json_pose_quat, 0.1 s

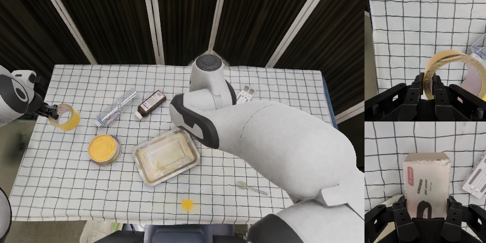R 566 -57 109, -2 0 -100, -5 -100 0, 53. L 517 513 145, 1 -4 -100, 2 -100 4, 13. Camera 235 3 863, 37 0 -93, 4 -100 1
{"right": {"position": [0.566, -0.057, 0.109], "rotation": [0.001, -1.000, 0.023, 0.010], "gripper": 0.053}, "left": {"position": [0.517, 0.513, 0.145], "rotation": [0.019, 1.000, 0.010, 0.006], "gripper": 0.013}}

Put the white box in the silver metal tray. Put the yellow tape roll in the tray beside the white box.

{"right": {"position": [0.524, -0.039, 0.117], "rotation": [0.000, -0.998, -0.063, 0.001], "gripper": 0.013}, "left": {"position": [0.517, 0.481, 0.149], "rotation": [0.001, 1.000, 0.018, 0.001], "gripper": 0.000}}
